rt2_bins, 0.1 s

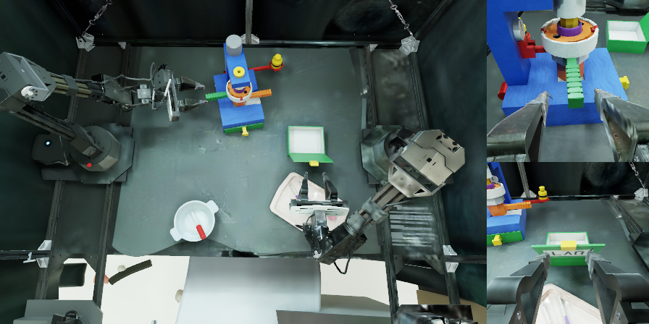R -98 -188 142, 95 -3 -31, -4 -100 -1, 41. L 153 138 129, 19 -95 -25, -98 -20 -1, 41. Camera -300 20 983, 27 -1 -96, 1 -100 1

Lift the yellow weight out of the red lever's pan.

0 133 126 133 129 143 123 90 128 128 128 128 128 128 97
